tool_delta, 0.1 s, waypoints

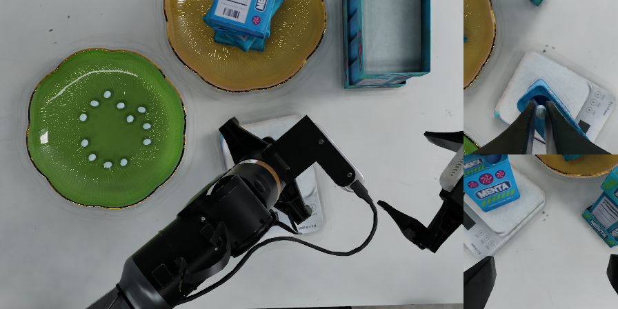R 214 647 -21, -53 77 35, 56 1 83, 99. L 45 655 -1, 25 94 22, 64 0 -77, 7. Camera 805, -2 100 0, 100 2 0

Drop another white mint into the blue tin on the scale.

R500500500500500500501 L503500496500502500496
